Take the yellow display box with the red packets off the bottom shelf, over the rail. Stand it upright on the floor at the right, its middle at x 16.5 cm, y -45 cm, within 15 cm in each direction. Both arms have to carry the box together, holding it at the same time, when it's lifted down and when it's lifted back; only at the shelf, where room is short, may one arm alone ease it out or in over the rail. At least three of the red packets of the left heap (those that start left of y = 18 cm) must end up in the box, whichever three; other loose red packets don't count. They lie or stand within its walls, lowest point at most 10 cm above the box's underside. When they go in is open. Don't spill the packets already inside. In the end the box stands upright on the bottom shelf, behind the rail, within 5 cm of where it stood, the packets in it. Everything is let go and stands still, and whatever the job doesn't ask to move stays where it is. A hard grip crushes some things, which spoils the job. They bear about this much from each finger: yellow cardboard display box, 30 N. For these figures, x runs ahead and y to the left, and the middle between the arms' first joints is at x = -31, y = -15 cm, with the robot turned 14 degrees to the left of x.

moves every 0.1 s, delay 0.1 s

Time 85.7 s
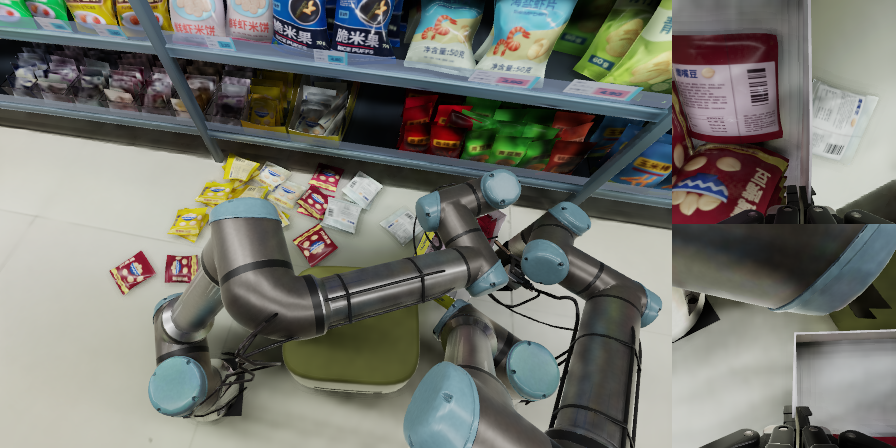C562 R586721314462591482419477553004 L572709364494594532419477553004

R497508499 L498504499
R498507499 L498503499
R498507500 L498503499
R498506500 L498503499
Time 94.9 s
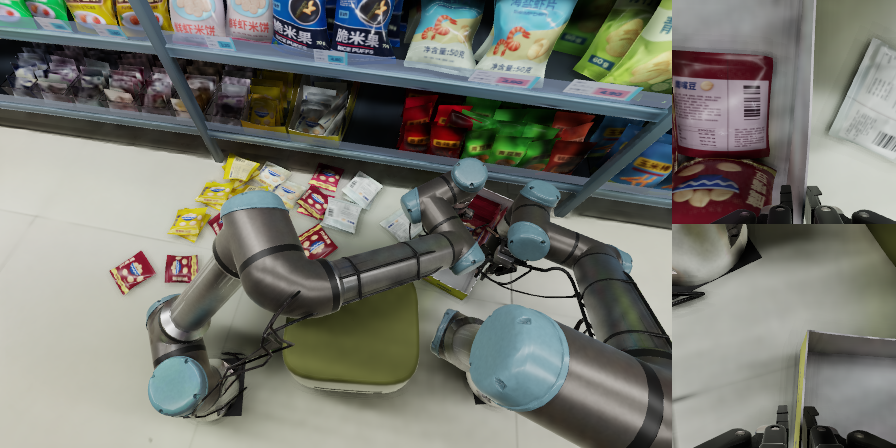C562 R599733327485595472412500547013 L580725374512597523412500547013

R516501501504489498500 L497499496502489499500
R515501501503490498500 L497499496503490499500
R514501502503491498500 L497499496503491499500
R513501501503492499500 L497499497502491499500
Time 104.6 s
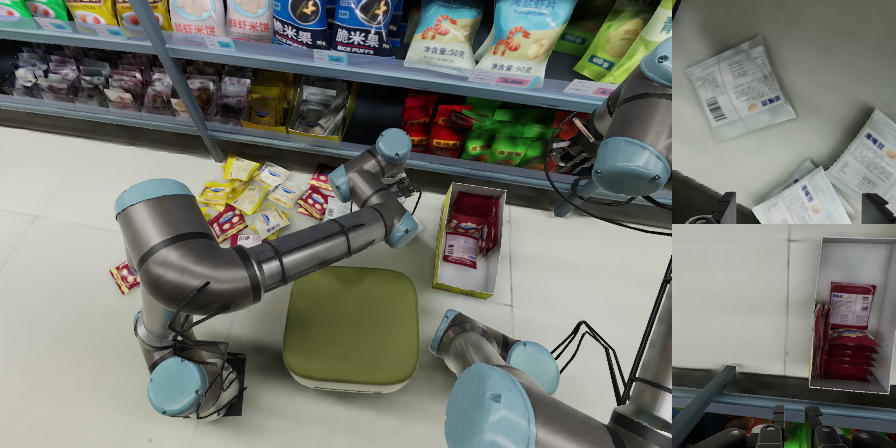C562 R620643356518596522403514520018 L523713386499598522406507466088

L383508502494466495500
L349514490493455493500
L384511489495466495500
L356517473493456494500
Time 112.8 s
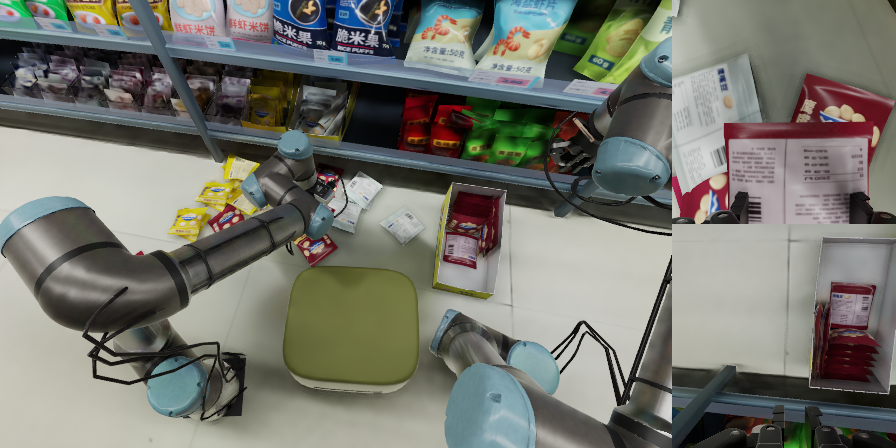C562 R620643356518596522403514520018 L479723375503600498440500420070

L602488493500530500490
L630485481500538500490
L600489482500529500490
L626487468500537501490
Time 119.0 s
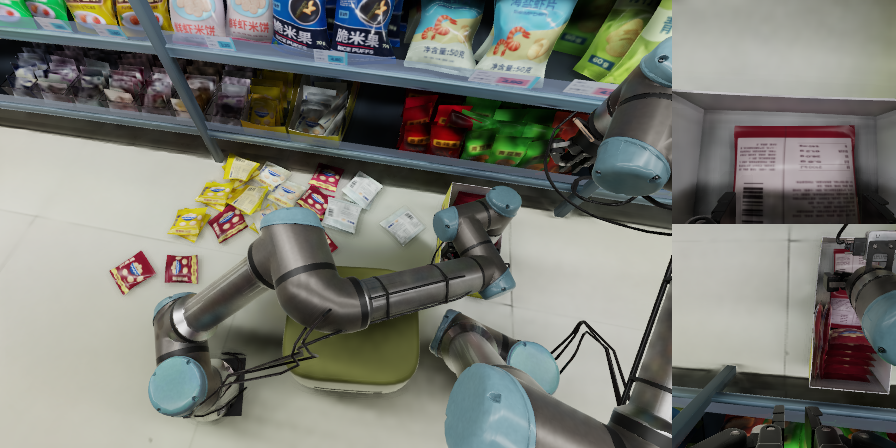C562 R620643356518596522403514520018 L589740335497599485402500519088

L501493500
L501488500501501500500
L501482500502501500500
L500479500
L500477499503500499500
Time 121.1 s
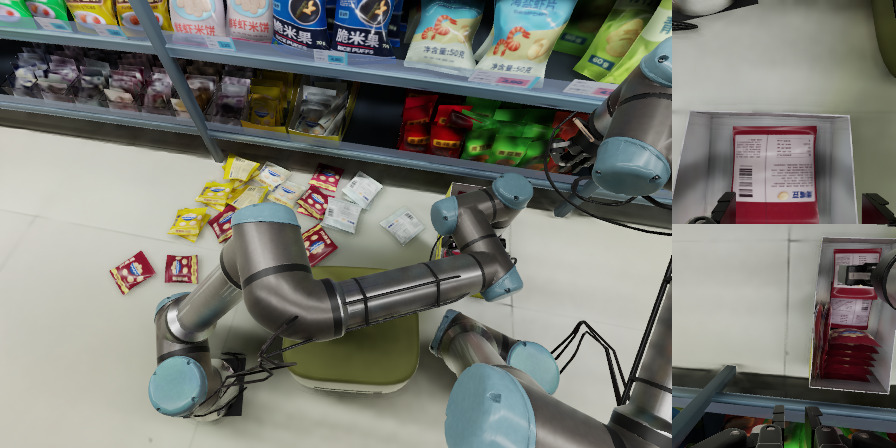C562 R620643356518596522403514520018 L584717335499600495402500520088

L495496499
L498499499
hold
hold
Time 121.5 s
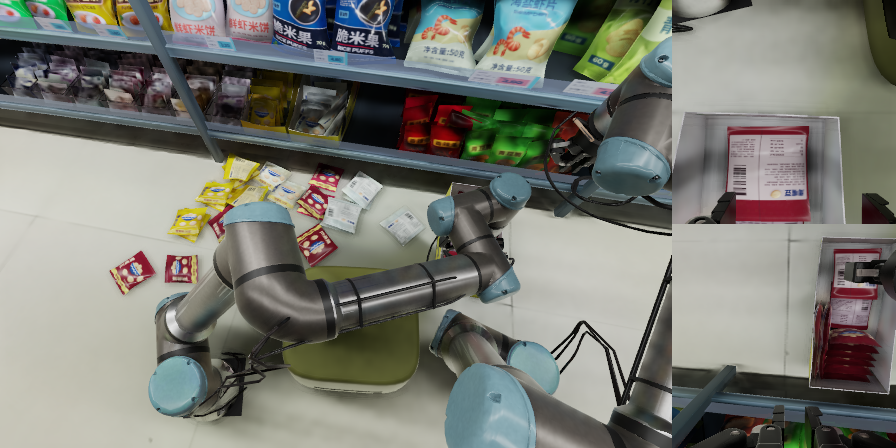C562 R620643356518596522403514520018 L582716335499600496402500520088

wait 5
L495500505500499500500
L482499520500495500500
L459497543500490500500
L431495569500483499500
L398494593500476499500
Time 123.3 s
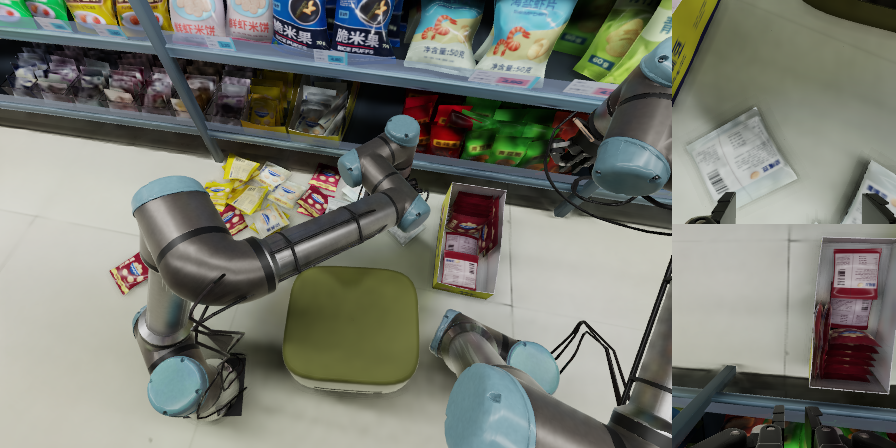C562 R620643356518596522403514520018 L529714376500600496402500479088

L384501537500477500500
L344503536500469500500
L378502524500476500500
L339505517500468500500
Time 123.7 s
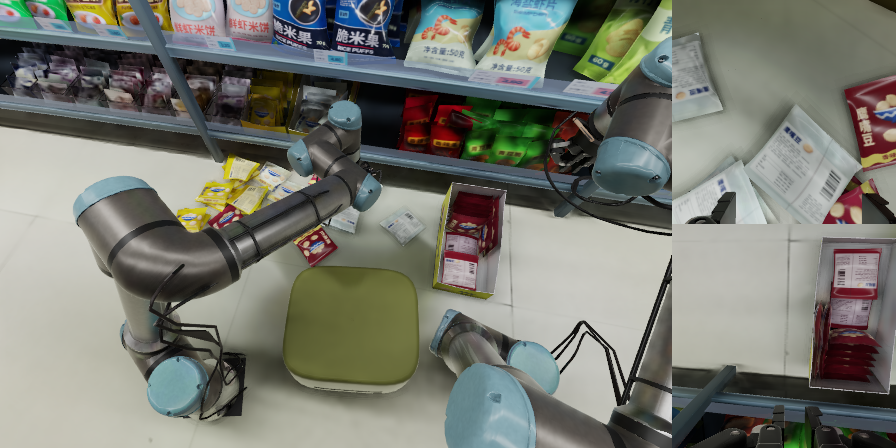C562 R620643356518596522403514520018 L498714387501600496409500459088

L376504509500476500500
L340508497500468500500
L378507493500476500500
L347511477500468500500
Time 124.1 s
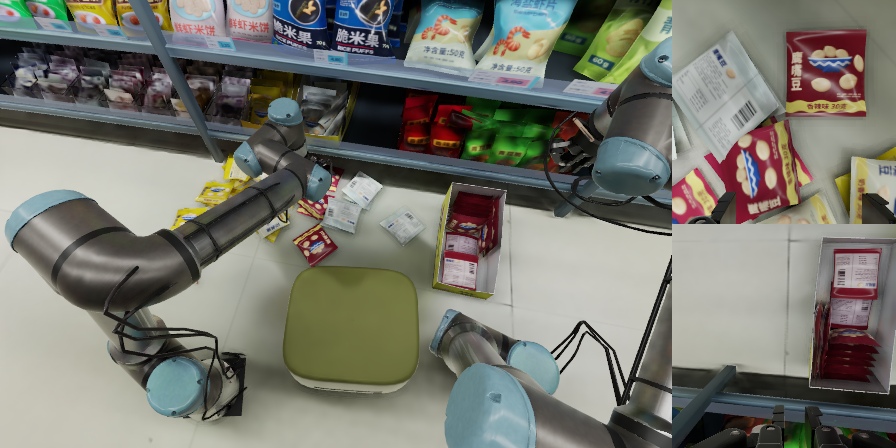C562 R620643356518596522403514520018 L464715390502600497421500439088

L383508479500476500500
L358513461500469500500
L392510466500476500500
L372515447500470500500
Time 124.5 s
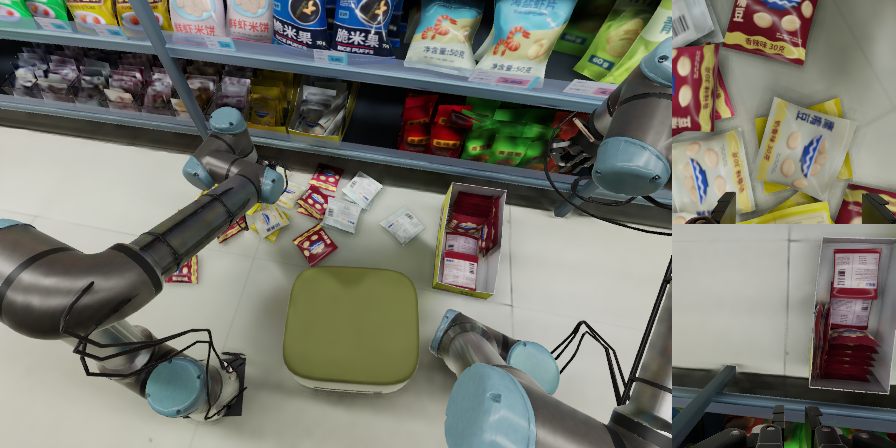C562 R620643356518596522403514520018 L432718385502600497437499422088

L404511456500477500500
L389516438500472500500
L384519422500468500500
L407517433500474500500
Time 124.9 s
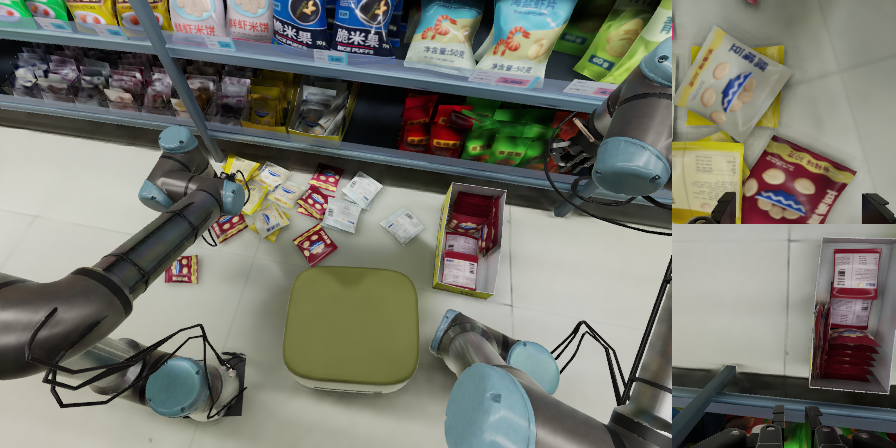C562 R620643356518596522403514520018 L404721374503600498456499410088

L408519422500472500500
L417520419500473500500
L425521417500473500500
L437519424501476500500
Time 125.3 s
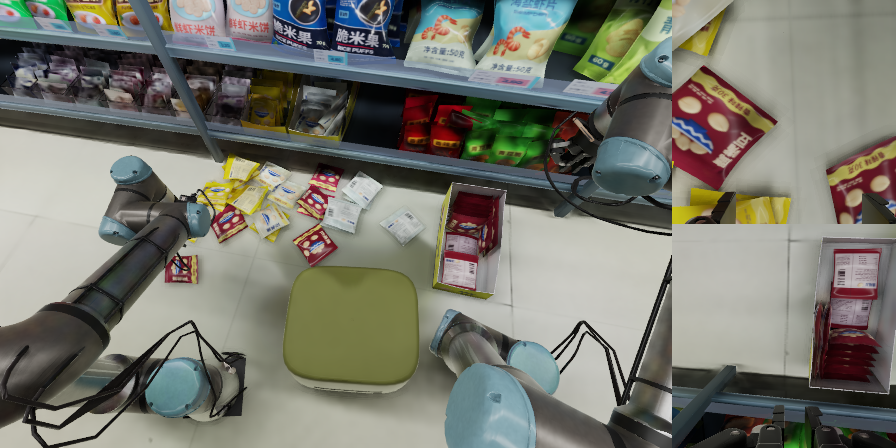C562 R620643356518596522403514520018 L381725356503600499478499402088

L454515440501481500500
L471510460500488500500
L484506476500493500500
L492503488500496500500
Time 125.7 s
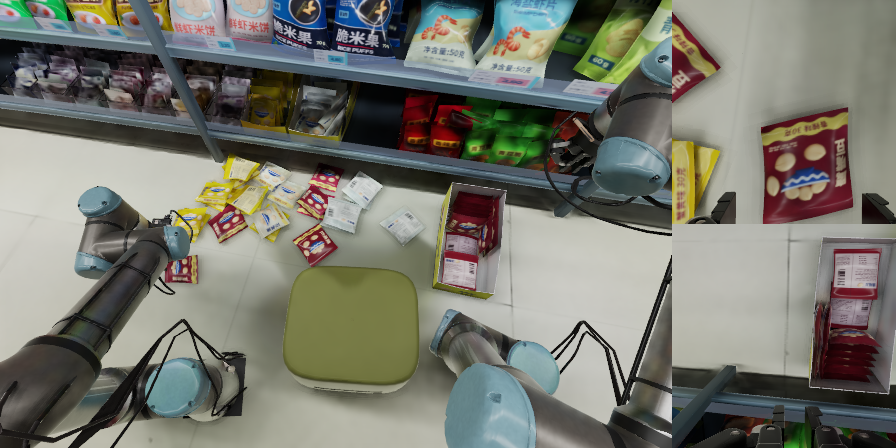C562 R620643356518596522403514520018 L369729341503600500495500400088

L496502494
L498501497
hold
hold
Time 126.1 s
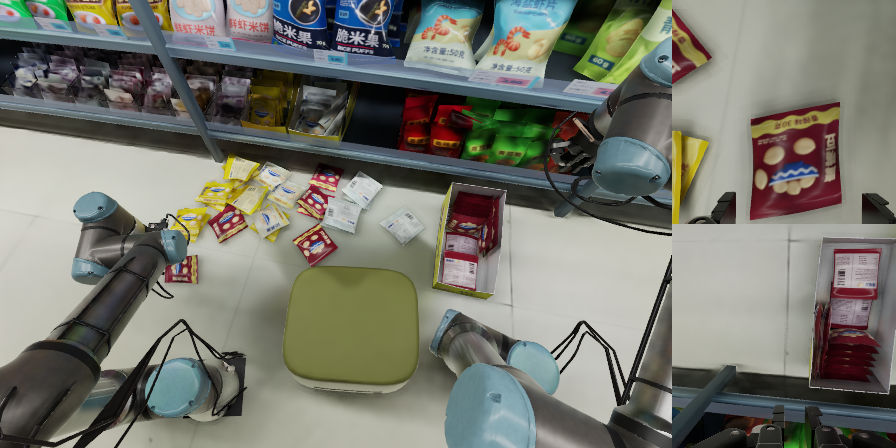C562 R620643356518596522403514520018 L367730339503600500497500400088

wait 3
L503505500
L505511500
L507516500
L508520499
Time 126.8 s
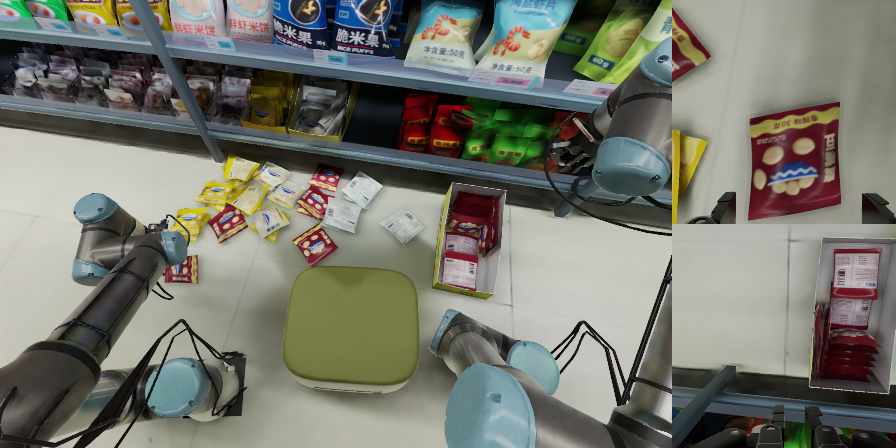C562 R620643356518596522403514520018 L367731338503600500498500400088

L509522499500499500500
L509523499
L509524499
L507519499
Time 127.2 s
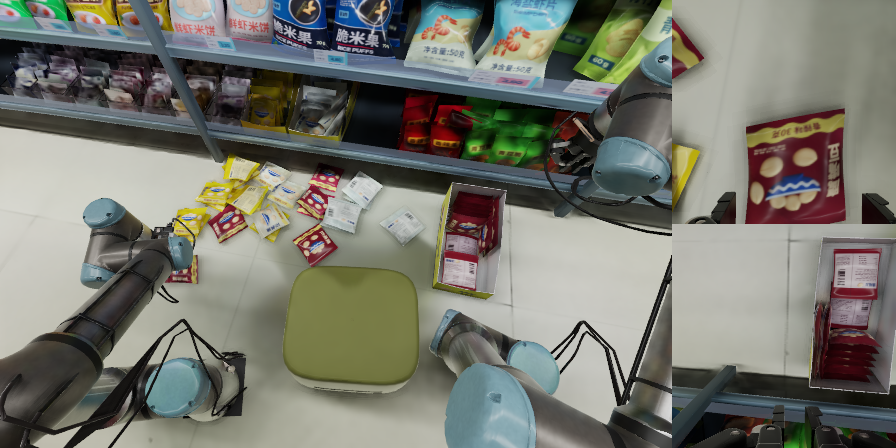C562 R620643356518596522403514520018 L369735338503600500498500400088

L505519499
L504520499
L503522500
L502524500
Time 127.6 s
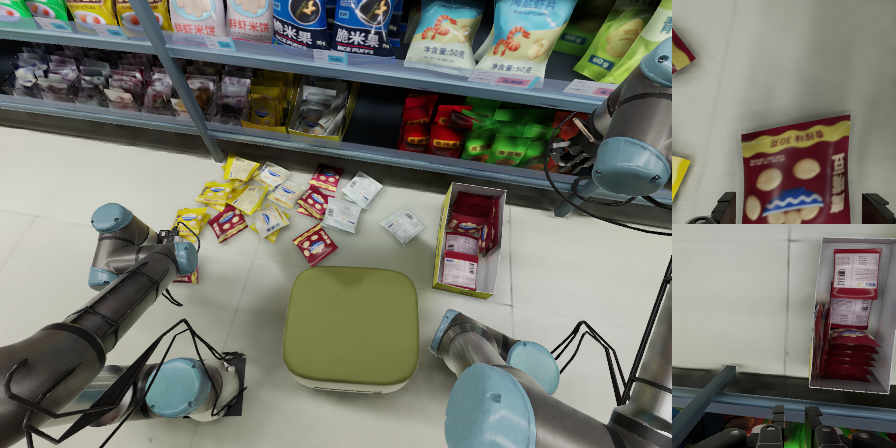C562 R620643356518596522403514520018 L370740338503600501499501400088

L502525500
L501520500
L501516500
L501513500
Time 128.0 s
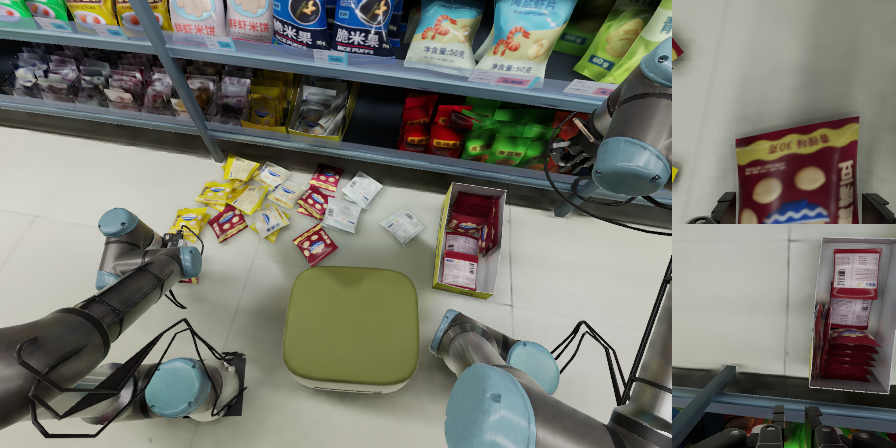C562 R620643356518596522403514520018 L371745338503600501499501400088

L501509500499500500463
L501506500499500500463
L501504500499500500463
L501502500
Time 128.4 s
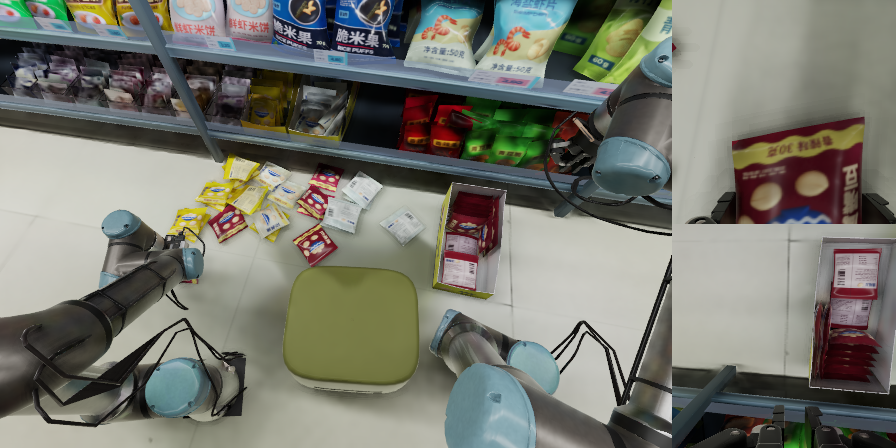C562 R620643356518596522403514520018 L371748338503600500499500400084

L501501500500500500470
L501501499500500500478
L501501499500500500479
L501501499500500500479
hold
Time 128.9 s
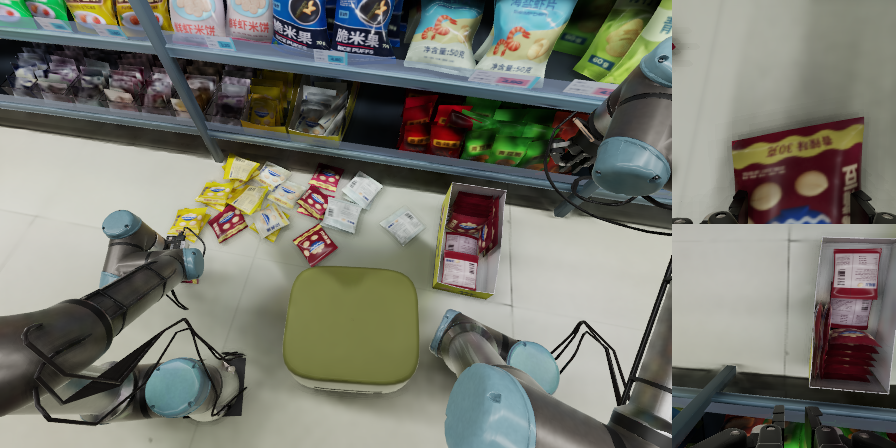C562 R620643356518596522403514520018 L371748338503600500499500400072

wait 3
L500495500
L500489500
L500483499
L500478500
L499475501
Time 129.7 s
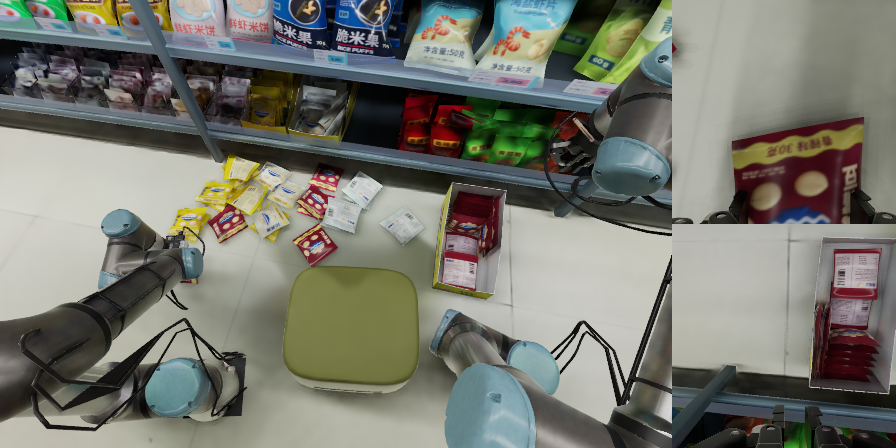C562 R620643356518596522403514520018 L371746338503600500499500400071

L499474501
L499474501
L499474501
L500480500
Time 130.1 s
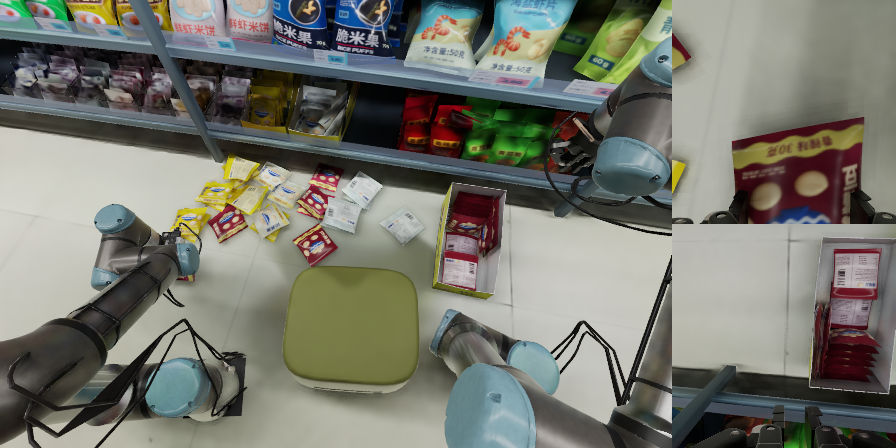C562 R620643356518596522403514520018 L371740338503600500499500400071

L500486500
L500492500
L500495500
L500497501
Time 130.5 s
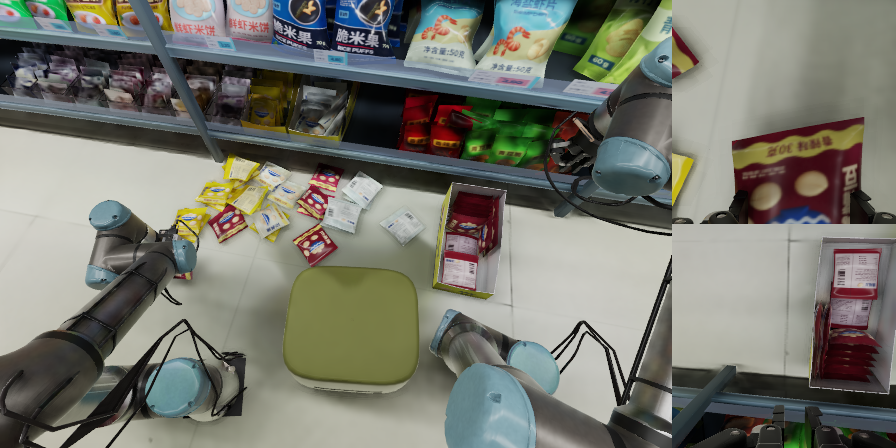C562 R620643356518596522403514520018 L371737338503600500499500400071

L500498501
hold
hold
hold
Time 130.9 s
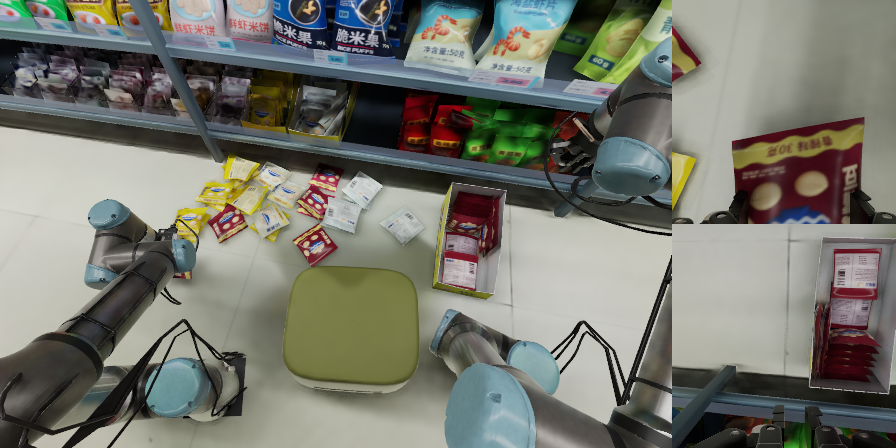C562 R620643356518596522403514520018 L371736338503600500499500400071

hold
L503500504500501500490
L511496517500505500490
L526491537500511500490
L546485559500519500490
L571479581499526500490
L599474598499534500490
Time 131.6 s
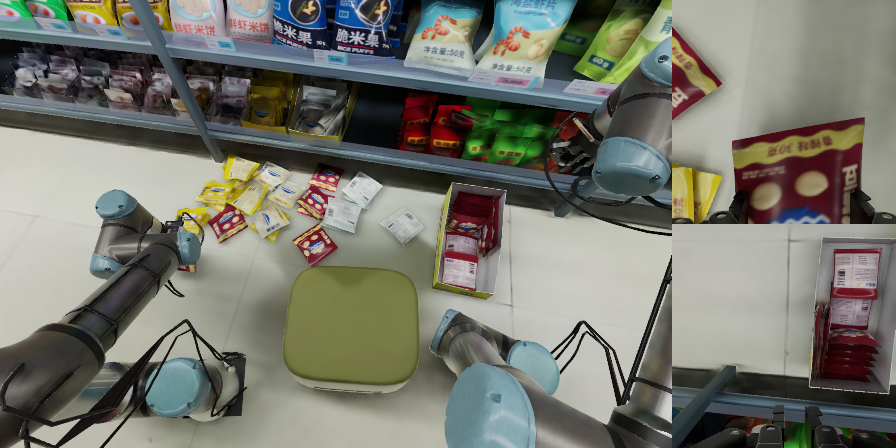C562 R620643356518596522403514520018 L376734346503600500491500400071

L585479580499528500490
L611476585500533500490
L586483560500524500490
L618480567500531500490
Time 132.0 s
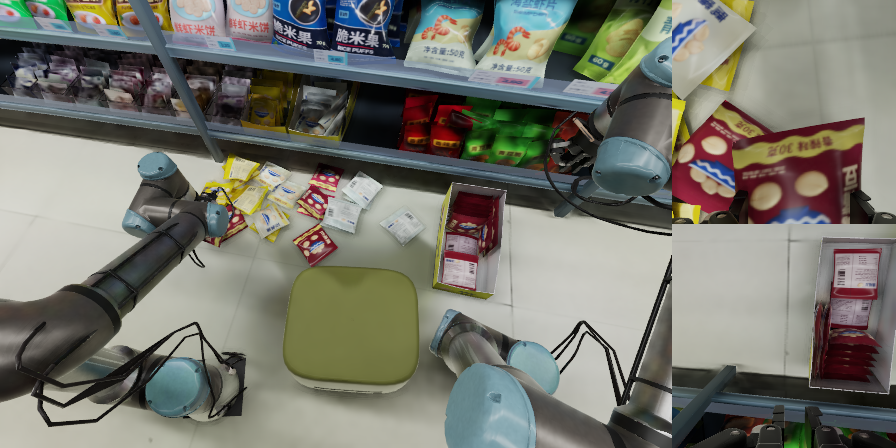C562 R620643356518596522403514520018 L398728367503600499466500406071

L593486548500524500490
L632482554500532500490
L605487538499525500490
L647483538499533500490
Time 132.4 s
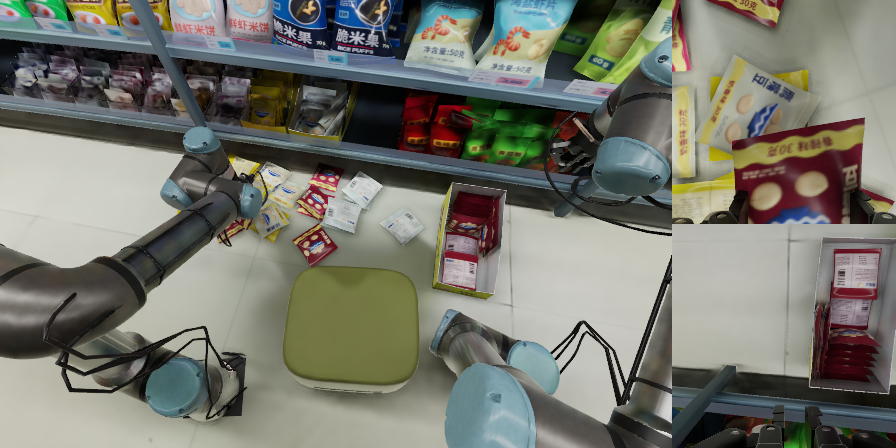C562 R620643356518596522403514520018 L423724381503600499446500416071

L616488526499525500490
L658485520500533500490
L624489511500526500490
L665488499500534500490
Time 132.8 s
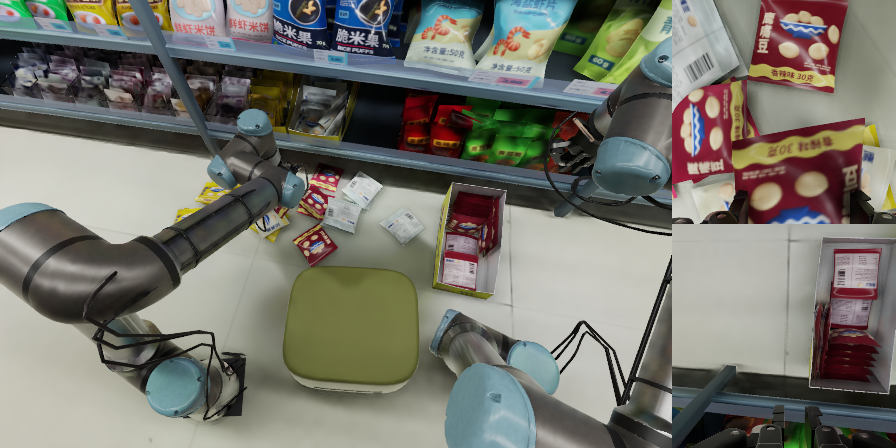C562 R620643356518596522403514520018 L455720388503600497427500432071

L628491495500526500490
L665490478500533500490
L627494478500525500490
L659493458500532501490
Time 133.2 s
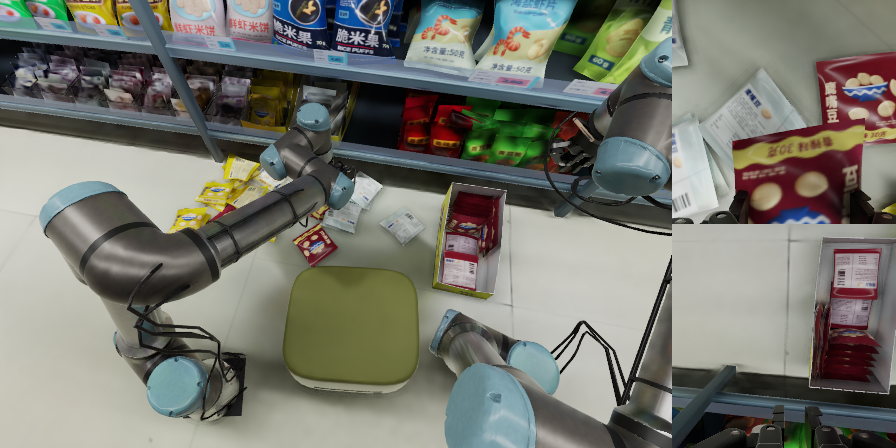C562 R620643356518596522403514520018 L490717387502600497412500452071

L622496463500525501490
L649495441500531501490
L612497451500523500490
L633497430500528500490
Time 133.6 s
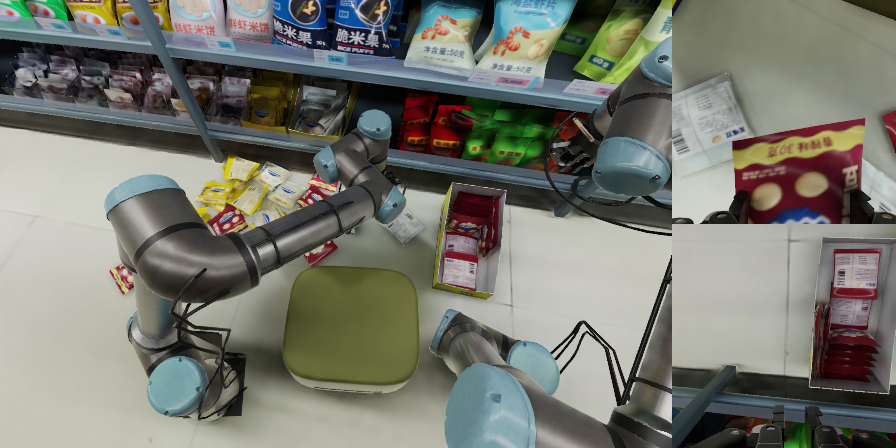C562 R620643356518596522403514520018 L523715378501600497404500474071

L599499443500521500490
L614499424500525500490
L585501440500519501490
L594501425500522501490
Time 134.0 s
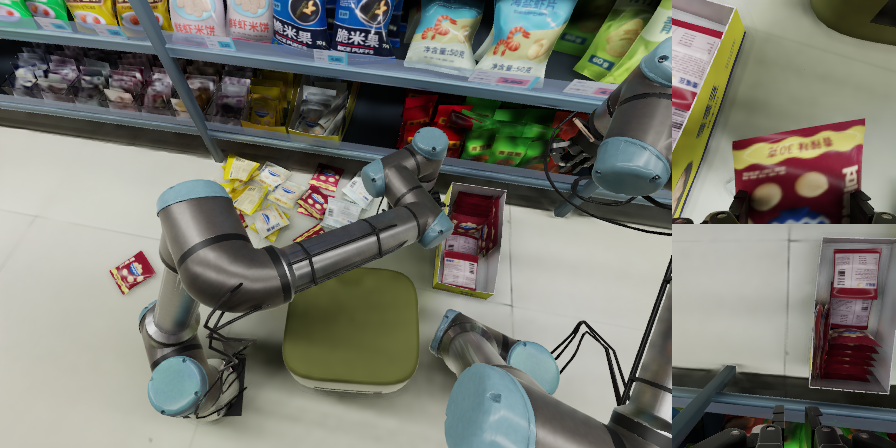C562 R620643356518596522403514520018 L551714363501600497400500493071

L593502419500523501490
L587502418500522501490
L570502430500518500490
L547502451500512500490
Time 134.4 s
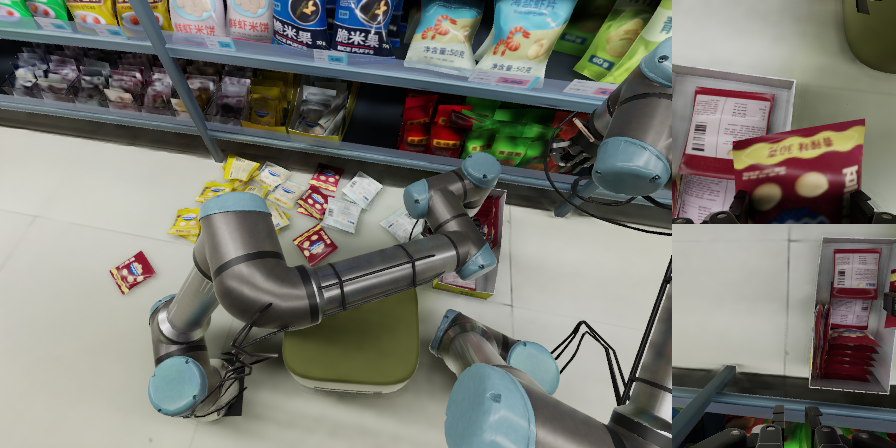C562 R620643356518596522403514520018 L573714345500600497401500512071

L527502470500507500490
L514502484500504500490
L507502492
L503502496
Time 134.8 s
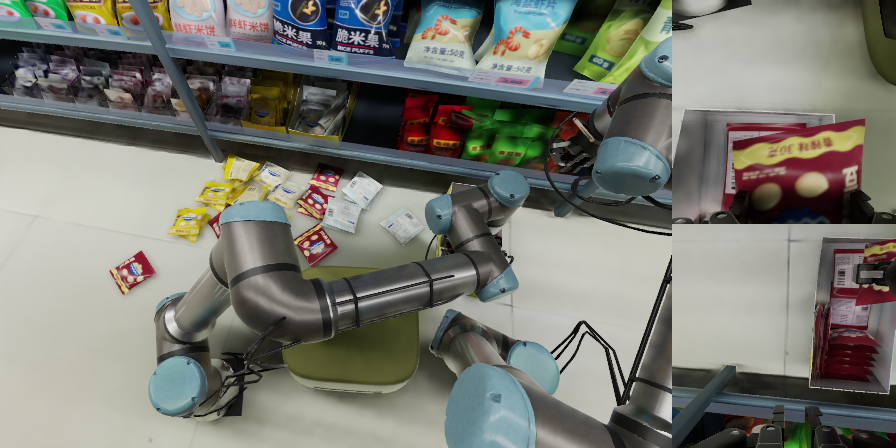C562 R620643356518596522403514520018 L581714336500600497402500519071

L501502498
L500502499
hold
hold
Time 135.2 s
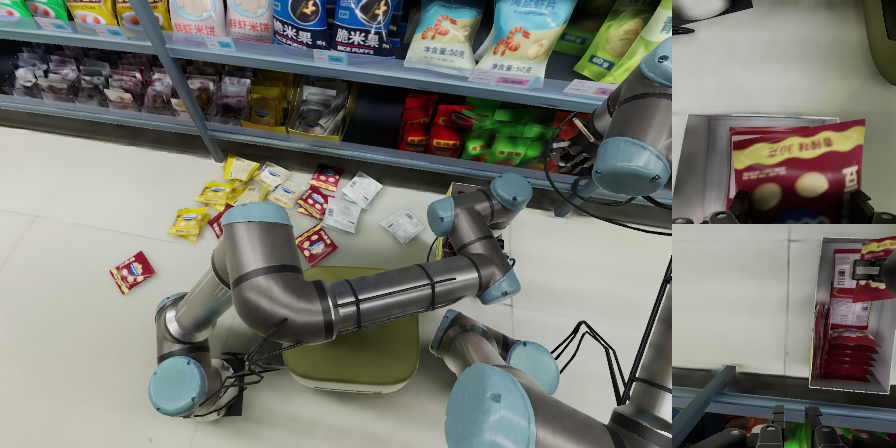C562 R620643356518596522403514520018 L582714335499600497402500520071

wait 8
L505502501498500501490
L511504502497500501490
L516507503495500501490
L519510503494500501490
L519511503494500501490
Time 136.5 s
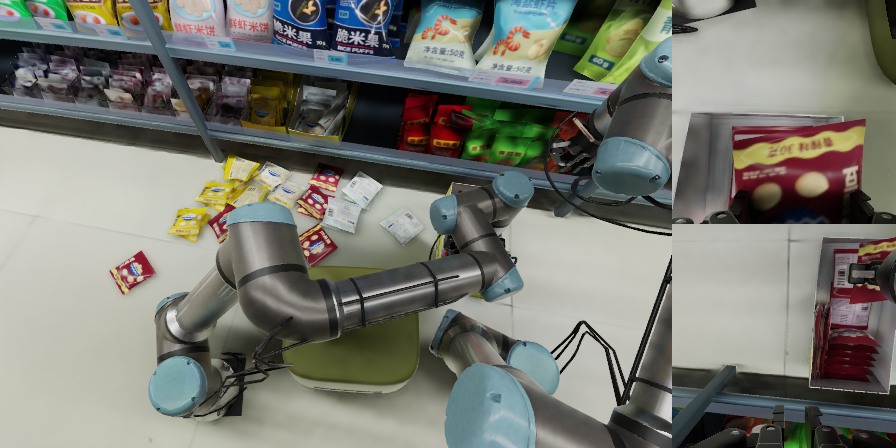C562 R620643356518596522403514520018 L584715335499600495402500520071

L516514502496500501490
L513518501
L510521500
L509522499
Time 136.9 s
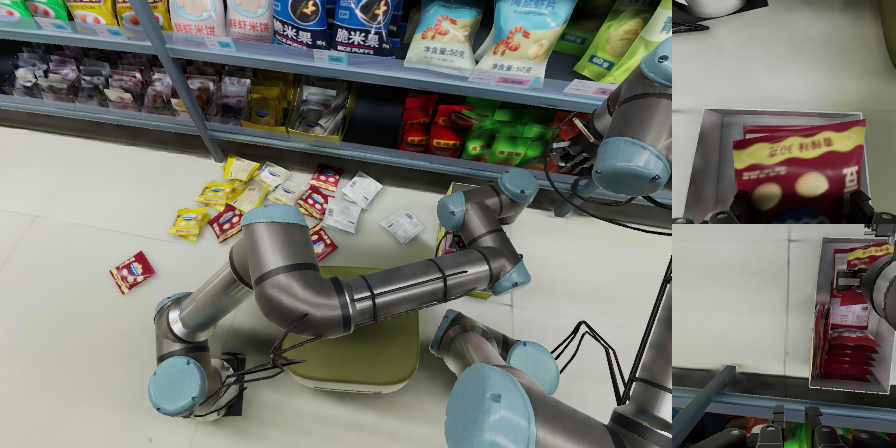C562 R620643356518596522403514520018 L588718336498600491402500520071

L507523499499500500490
L505524499498500500490
L503525498497500501490
L501527498497500501490
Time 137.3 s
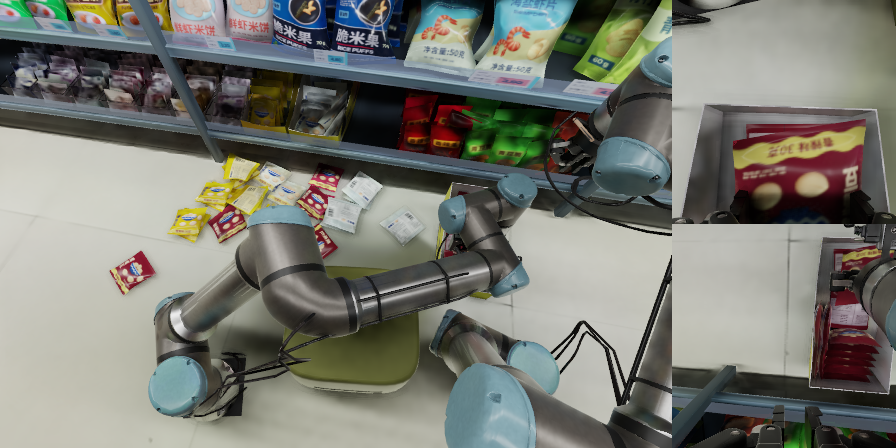C562 R620643356518596522403514520018 L589723336498600490402500520071

L500527499496500501490
L500527499496500501490
L500527499496500501490
L500527499496500501490
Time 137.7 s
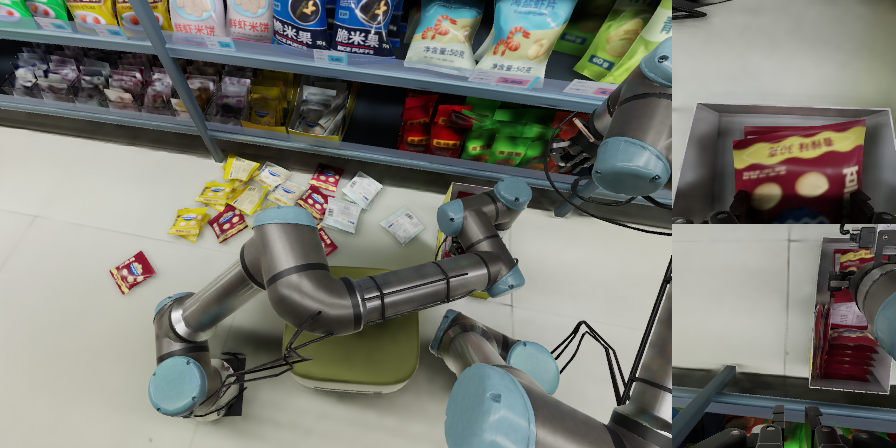C562 R620643356518596522403514520018 L590729336498599487402500520071

L500522499497501501490
L500518499
L500514500
L500510500499500500517
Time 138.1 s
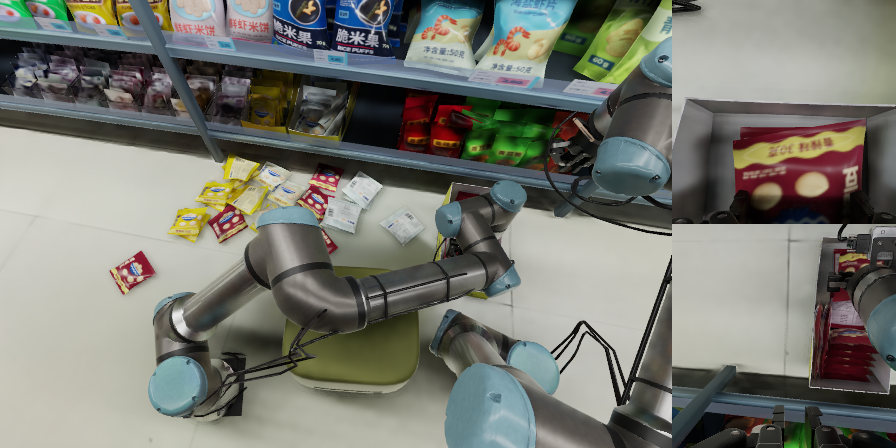C562 R620643356518596522403514520018 L590734336497599485402500520071

L500507500500500500517
L500504500500500500517
L500503499500500500517
L500502499500500500517
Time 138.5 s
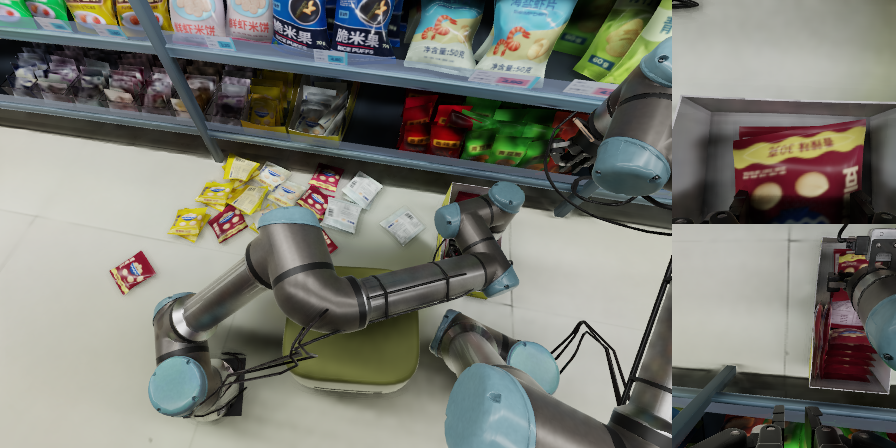C562 R620643356518596522403514520018 L590736336497599485402500520079

L500502499
hold
hold
hold
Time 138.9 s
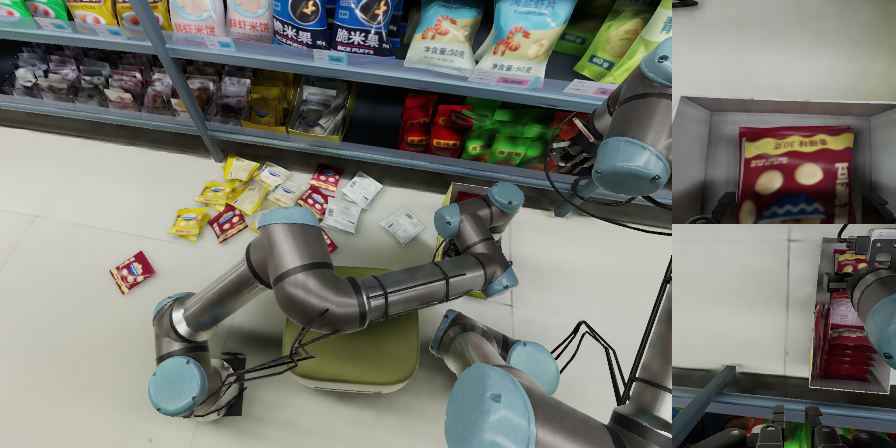C562 R620643356518596522403514520018 L590736335497599485402500520088

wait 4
L499494500
L499488501501500500500
L499482501502500500500
L500476501503500499500
L501475501503500499500
L501474501503500499500
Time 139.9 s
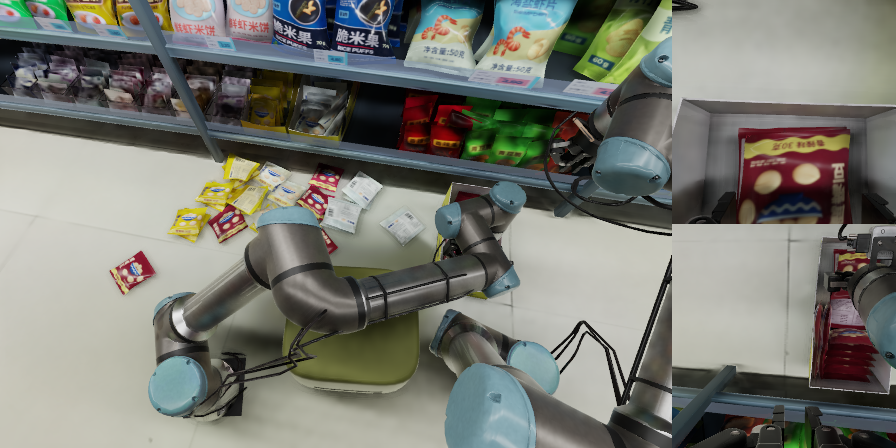C562 R620643356518596522403514520018 L589734335497599486402500520088

L501474501503500499500
L501472501503500499500
L501471501503500499500
L501474500503500499500
